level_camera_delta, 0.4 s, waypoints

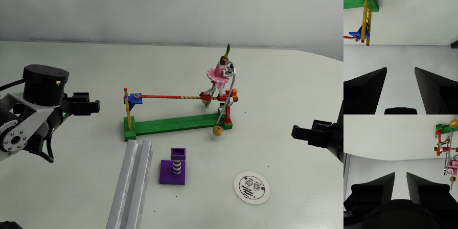R 320 441 356, 18 57 80, -97 0 22, 22. L -235 438 446, -6 50 86, -100 -3 -5, 48. Camera 708, 0 75 67, 100 0 0

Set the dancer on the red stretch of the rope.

R500500500500500500501 L439507478493499497501
